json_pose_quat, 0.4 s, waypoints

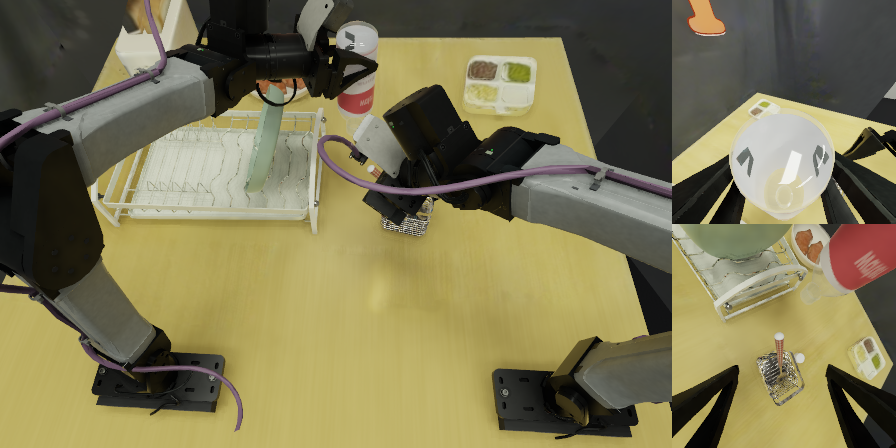R 298 -46 193, 57 30 -76, 77 -53 37, 88. L 425 10 307, 38 -89 -26, -92 -40 2, 56. Camera -74 7 710, 47 5 -88, 5 -100 -3
{"right": {"position": [0.298, -0.046, 0.193], "rotation": [0.020, 0.804, 0.486, 0.342], "gripper": 0.088}, "left": {"position": [0.425, 0.010, 0.307], "rotation": [0.339, 0.666, -0.430, 0.506], "gripper": 0.056}}

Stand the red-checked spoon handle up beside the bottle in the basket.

{"right": {"position": [0.323, -0.032, 0.137], "rotation": [0.024, 0.802, 0.493, 0.337], "gripper": 0.050}, "left": {"gripper": 0.045}}
